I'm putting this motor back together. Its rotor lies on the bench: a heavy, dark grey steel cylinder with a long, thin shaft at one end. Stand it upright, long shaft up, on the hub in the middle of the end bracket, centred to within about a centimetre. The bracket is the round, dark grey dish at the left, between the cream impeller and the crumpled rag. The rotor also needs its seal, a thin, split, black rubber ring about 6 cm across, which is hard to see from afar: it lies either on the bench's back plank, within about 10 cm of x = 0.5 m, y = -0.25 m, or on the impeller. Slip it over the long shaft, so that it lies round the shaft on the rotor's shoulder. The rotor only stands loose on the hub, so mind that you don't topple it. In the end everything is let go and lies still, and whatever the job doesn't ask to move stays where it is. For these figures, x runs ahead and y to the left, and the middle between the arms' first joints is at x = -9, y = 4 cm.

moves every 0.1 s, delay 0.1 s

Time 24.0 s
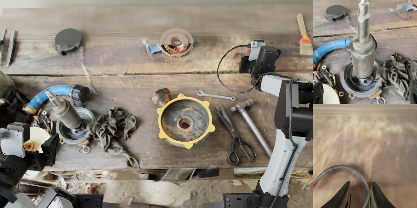C566 R595715399499558581600501501022 L418655297514551585599497485090

R504511495497501499495 L500494501
R504511495497501499495 L500496501
R504510495497501499495 L501498501
R504510495497502500495 L501498501
R504510495497502500495 L501498500
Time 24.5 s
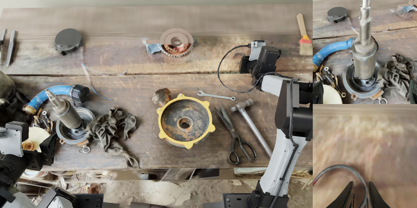C566 R595715399498558581600500503015 L418654297514550585599498485090

R504510495497502500495
R504510495497502500495
R504510495497502500495
R504509496498502500495
R504509496498502500495
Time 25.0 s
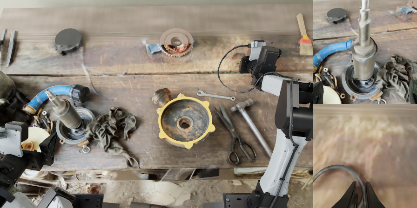C566 R595715399498558581600500503009 L418653297514549586599498485090

R504509495498502500495
R504510495497502500495
R504510495497502500495
R504509495497502500495
R504498496498502500508
R504490496
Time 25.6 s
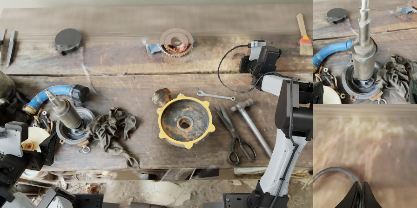C566 R595715399498558581600500503006 L418653297514549586599498485090

R504487496
R504481496
R504476496
R503473497
R502470499
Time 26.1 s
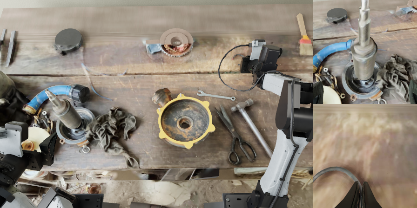C566 R595715398498562578600501502006 L418653297514550586599498485090

R501467501503501499500
R501464502504501499500
R500461504505500499500
R500458505506500499500
R499458507507500499500
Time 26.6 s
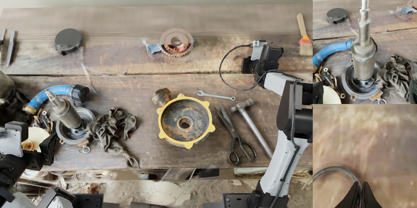C566 R596715396499565576600501501006 L418653297514550586599498485090

R499458508508500498500
R498458509509500498500
R498458509509500498500
R498459508508500499500
R498459508508500499500
R497460509509499499500
